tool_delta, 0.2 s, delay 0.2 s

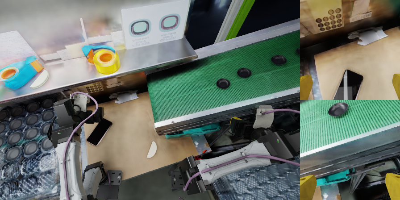R 372 589 267, 5 53 84, 100 -4 -4, 81. L -296 672 367, 6 63 77, 100 -2 -6, 94. Camera 927, -1 85 52, 100 2 0

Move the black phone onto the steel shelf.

R550484498504497490499 L450500534489488512500
